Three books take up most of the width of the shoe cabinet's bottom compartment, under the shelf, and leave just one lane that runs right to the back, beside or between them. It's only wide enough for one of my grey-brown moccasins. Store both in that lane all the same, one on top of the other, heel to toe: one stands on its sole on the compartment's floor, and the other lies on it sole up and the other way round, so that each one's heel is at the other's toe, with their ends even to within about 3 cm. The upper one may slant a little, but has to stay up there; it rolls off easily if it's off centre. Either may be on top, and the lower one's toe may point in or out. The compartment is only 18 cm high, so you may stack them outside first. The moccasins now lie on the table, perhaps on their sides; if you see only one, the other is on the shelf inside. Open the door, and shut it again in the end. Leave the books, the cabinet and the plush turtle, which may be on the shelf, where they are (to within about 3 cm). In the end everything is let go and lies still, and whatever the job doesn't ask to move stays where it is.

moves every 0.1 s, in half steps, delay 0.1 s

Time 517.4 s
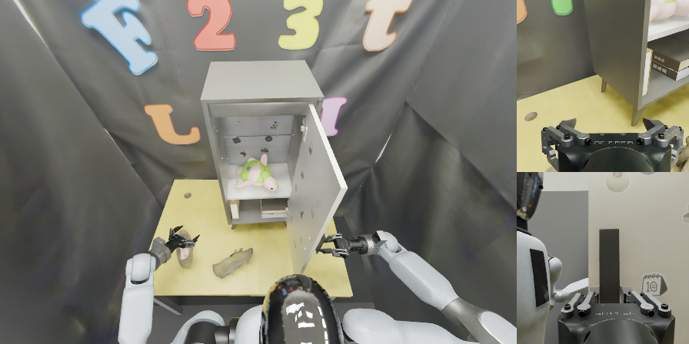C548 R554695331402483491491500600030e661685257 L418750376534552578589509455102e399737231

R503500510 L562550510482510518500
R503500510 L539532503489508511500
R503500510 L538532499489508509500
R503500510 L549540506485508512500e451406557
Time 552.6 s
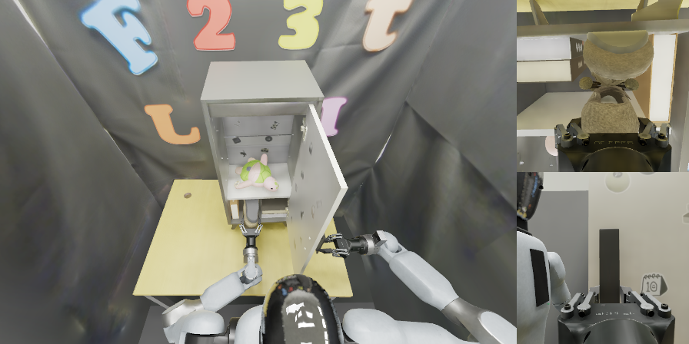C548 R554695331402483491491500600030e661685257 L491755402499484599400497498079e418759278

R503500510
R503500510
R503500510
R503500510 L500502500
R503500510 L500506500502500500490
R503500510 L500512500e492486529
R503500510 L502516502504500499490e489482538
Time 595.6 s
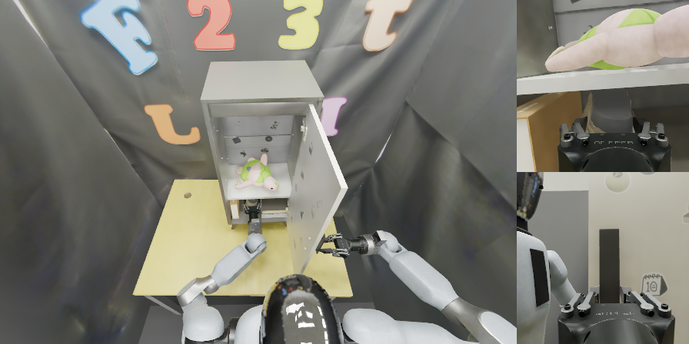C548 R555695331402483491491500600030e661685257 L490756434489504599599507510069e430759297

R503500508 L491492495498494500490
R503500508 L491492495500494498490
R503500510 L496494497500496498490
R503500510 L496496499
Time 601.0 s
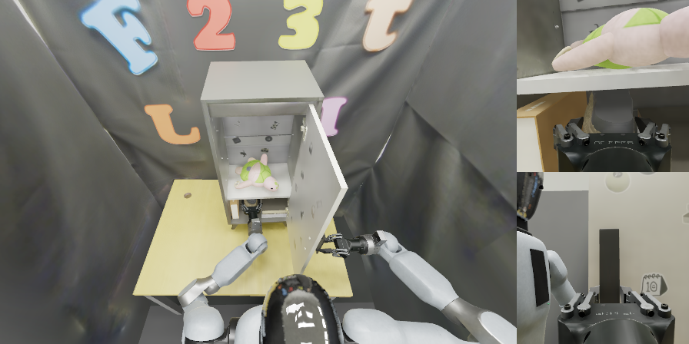C548 R555695331402483491491500600030e661685257 L488756433486505599599507514081e431759297

R503500510 L505502477
R503500510 L506504469
R503500508 L507504463
R503500508 L509504459
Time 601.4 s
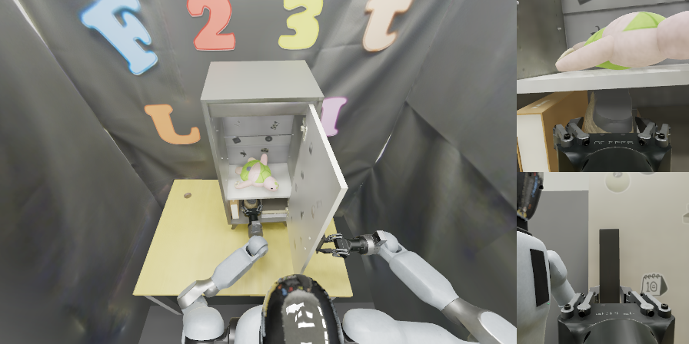C548 R555695331402483491491500600030e661685257 L488755429485505599599506514081e430760295

R503500510 L509504448
R503500510 L513504442
R503500508 L511510432498506498500e487514447
R503500508 L509516430498508496500e478510440
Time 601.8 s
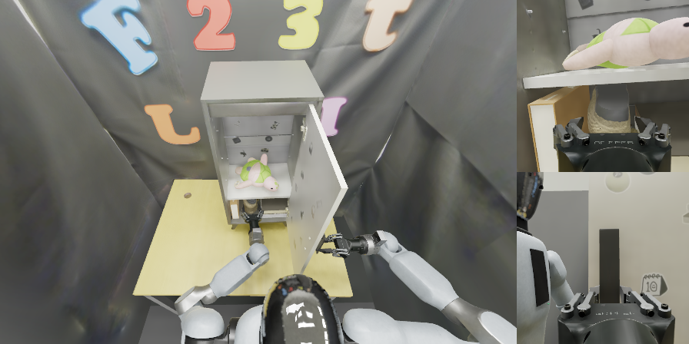C548 R555695331402483491491500600030e661685257 L490756418486506599599506514081e428761289

R503500510 L504512455498506496500
R503500510 L504510465498508496500
R503500508 L501516462497510494500
R503500508 L499520460496510497500
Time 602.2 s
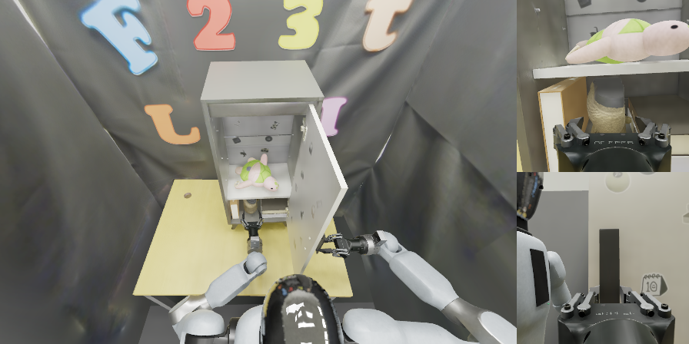C548 R555695331402483491491500600030e661685257 L490759409491508599600504509081e423762281

R503500510 L502514467496508497500
R503500510 L503510475498506496500e486498474
R503500508 L502506486
R503500508 L498506488500502498500
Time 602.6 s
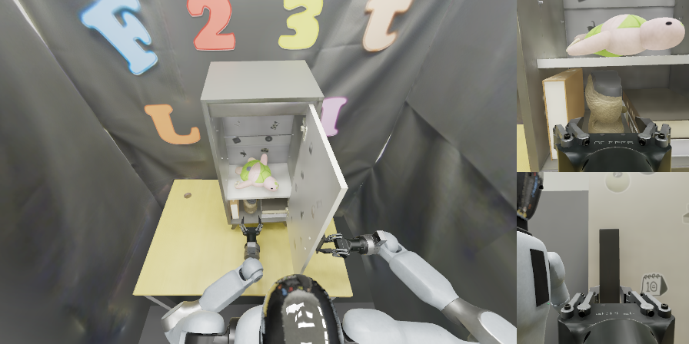C548 R555695331402483491491500600030e661685257 L490762403496510599600502504081e418760275

R503500510 L498504488500504498500
R503500510 L500508486
R503500508 L500506486498504498500
R503500508 L502508484
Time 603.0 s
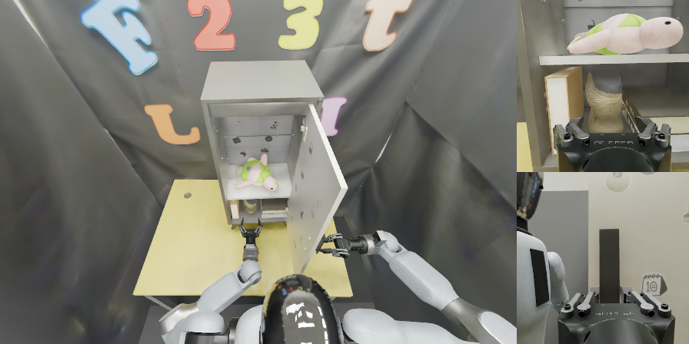C548 R555695331402483491491500600030e661685257 L490762401498511599600501502081e417760273

R503500510 L500506488500504498500
R503500510 L501504494
R503500508 L501504496
R503500508
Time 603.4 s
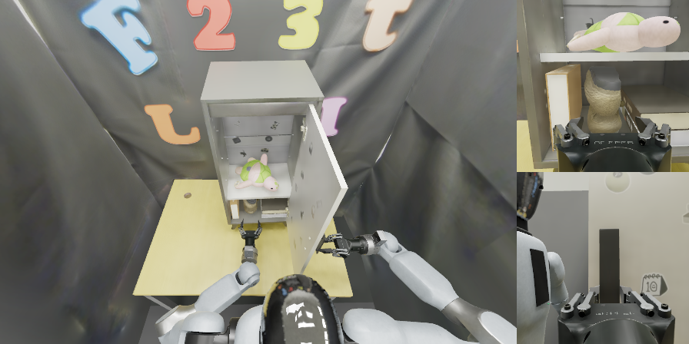C548 R555695331402483491491500600030e661685257 L490763399500511599600500500081e414758271

R503500510
R503500510
R503500508
R503500508
R503500510
R503500510 L485500490498502500500
R503500508 L467500478498506500500
R503500508 L448496471500510500500
R503500510 L439496466500512500500
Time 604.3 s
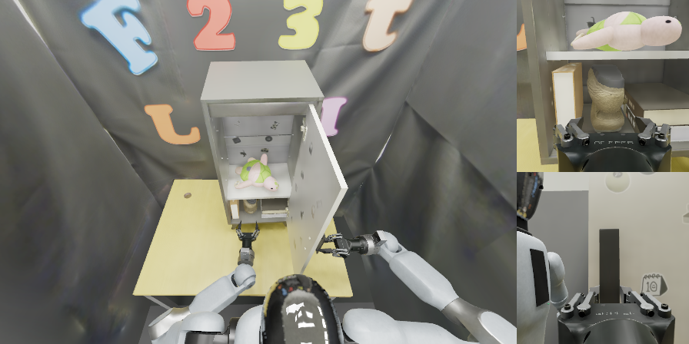C548 R555695331402483491491500600030e661685257 L486764396504512599600500496081e408753268

R503500510 L435494466500512500500
R489502509500506500490 L437492468500512500500e428414455
R477502511500508500490 L436494470500514502500e432402458
R469502512500512500490 L434496470500514500500
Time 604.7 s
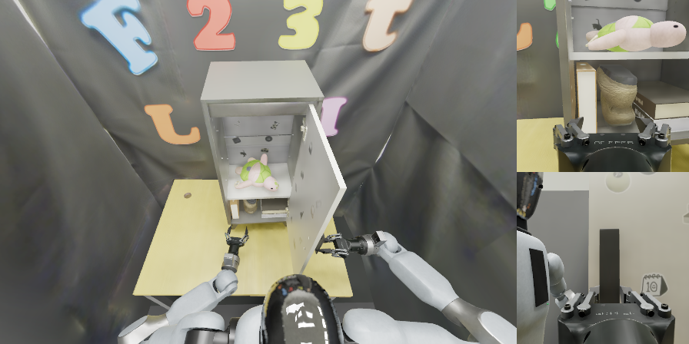C548 R553695331402483492492500600030e661685257 L473763389513513598599500487081e392737260

R481502512498510500490 L456496484500508502500
R468504514498512500490 L457496483500508502500
R446504517498516500490 L447494477500512500500
R434504517498520500490 L430498475500514502500
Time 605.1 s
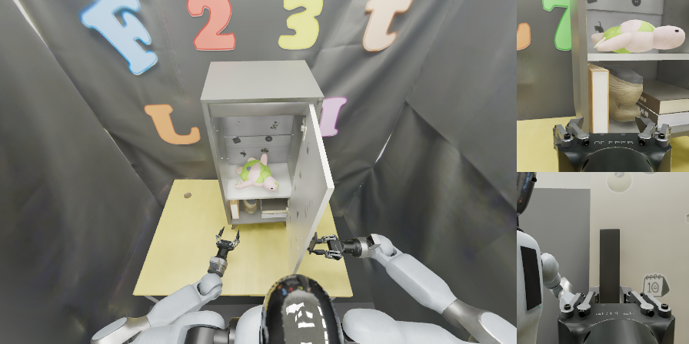C548 R546695330402482496496499600030e661685257 L463762384521512597598499479081e382717257

R462504517498514500490 L456502486500508502500
R460504521496514501490 L454504484498508502500
R443504526498518498490 L443498477500512500500
R433504527498520500490 L426500475501514504500
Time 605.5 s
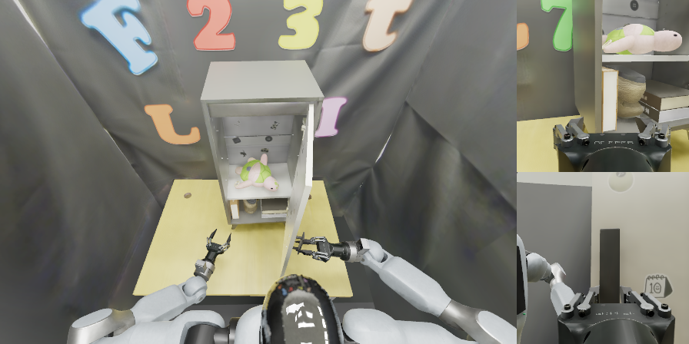C548 R534695331402482504504499600030e661687259 L453761380529512595596499471081e377695261

R435504531498518500490 L443508479499512504500
R436504535496518501490 L458508485499508504500
R436504537498518500490 L466504486500506502500
R439504540498518500490 L475500495
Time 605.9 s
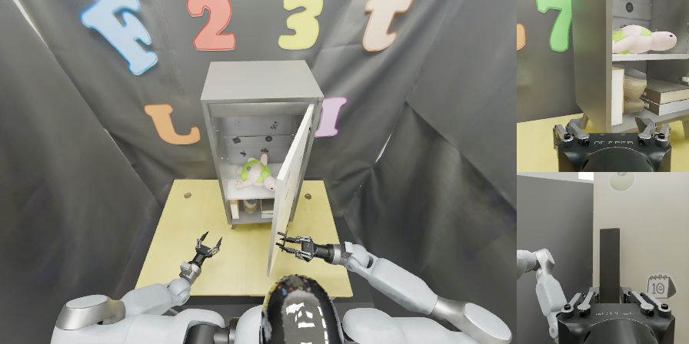C548 R520695334403482514515499599030e660695266 L444761376537513592593500462081e377678267

R439504544498518498490 L486500502
R439504546498518498490e475586558
R442502550498520500490e467594559
R444502554498520502490
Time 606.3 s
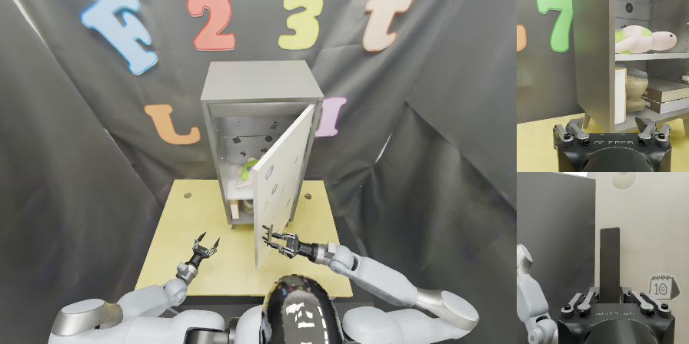C548 R506695341405483524525499597030e656709278 L441761375538512592593501462081e377677264

R447502555498520500490
R449502559498524500490
R450502563500526500490
R455502560500526500490
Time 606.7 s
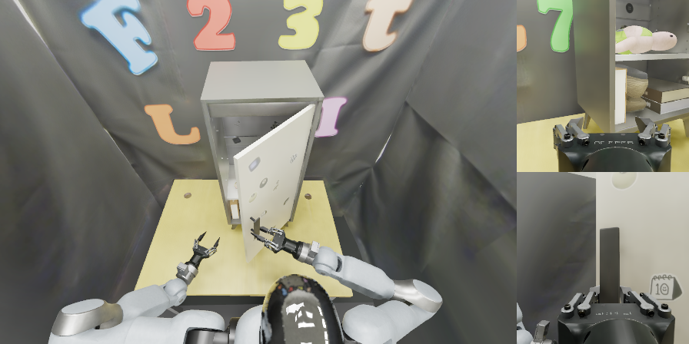C548 R494695349409482537538500593029e646725291 L441761375538512592593501462081e377677264

R458502566500528500490e424572554
R459502570500530500490e414574554
R466502565498528500490
R468502567498528500490
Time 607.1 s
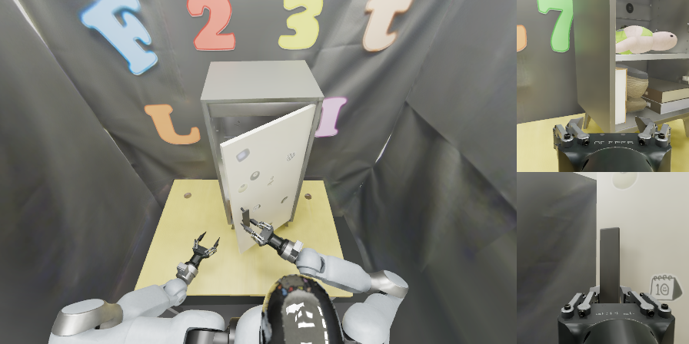C548 R484695359417482553554500584029e631738303 L441761375537512592593501462081e377678264

R469502575500530500490
R473502570500528500490 Le499506490
R477504574500530500490e411538528 Le499506490
R478504578500532500490e404536525
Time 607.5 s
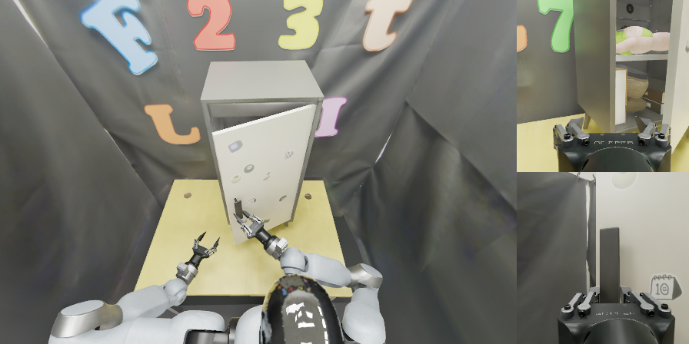C548 R477695371427483567568500574029e614746312 L441761375537512592593500462081e377678264

R481504573500530500490
R486504574500530500490
R487504574500528500490
R491504570500526500490
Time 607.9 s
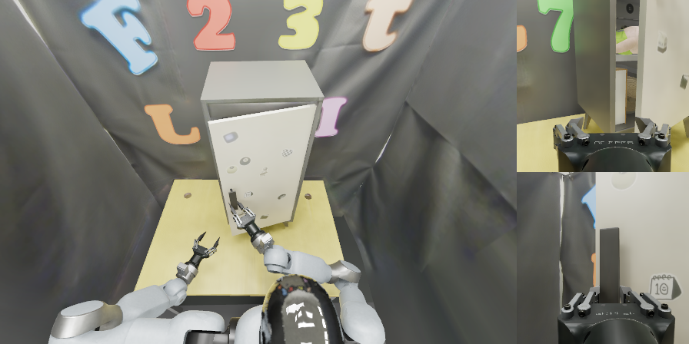C548 R471695383441482579580500560029e597751317 L441761375537512592593501462081e377678263

R500504546500516500490
R503504538500514500490e483480526
R503504538498514500490e484476530
R503504540500516498490
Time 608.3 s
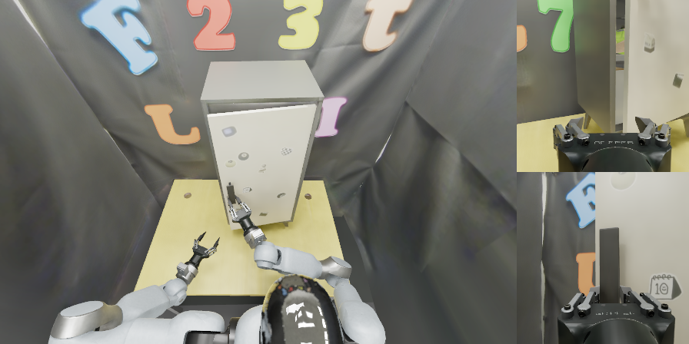C548 R469695391450482584586501551029e588750321 L441761375537512592593501462081e377678263

R504504534500514498490
R506504528500510500490
R507504521500508500490e501478520
R507504519500508500490e503474524
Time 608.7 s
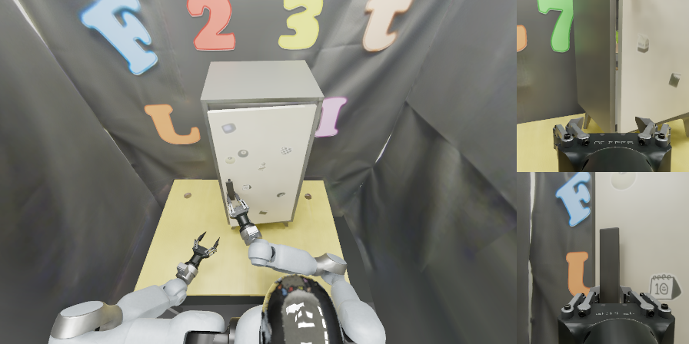C548 R468695396455482588589501546029e584748324 L441761375537512592593501462081e377678263

R507502519500506498490
R507504519500506498490
R509504519500508500490
R509504519500508500490e498484514 Le499506490
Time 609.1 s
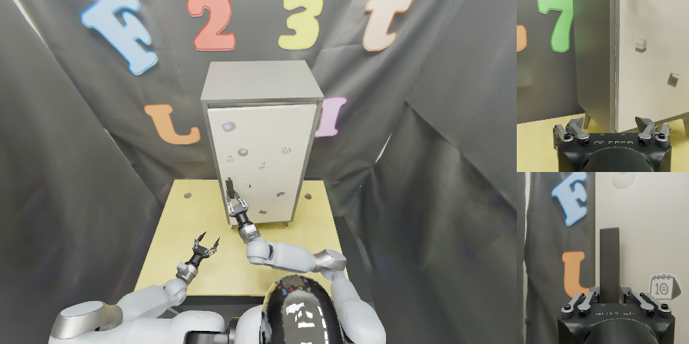C548 R468695398458482589590500543029e584745327 L441761375537512592593501462081e377678263

R508504513e504482514 Le499506490
R509502509
R509504507
R509504507
